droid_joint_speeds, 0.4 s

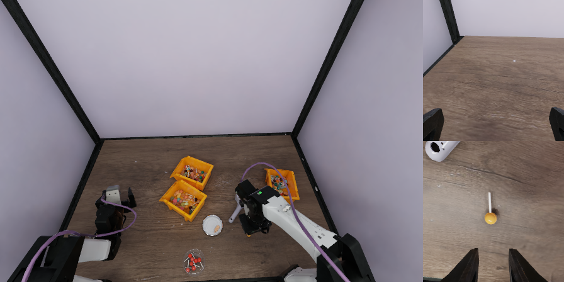R joints 26 81 54 -65 0 14, 192 -211 76, -4 -3 -100, 21 -98 2, 24. L joints -4 89 13 62 -15 -2, 361 330 97, 95 20 -23, 20 -98 -5, 87. Camera -55 -30 873, 66 -5 -75, -5 -100 1

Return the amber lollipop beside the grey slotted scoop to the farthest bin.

[0.00, 0.12, -0.23, 0.34, -0.01, -0.01, 0.72, 0.00, 0.00, 0.00, 0.00, 0.00, 0.00, 0.00]
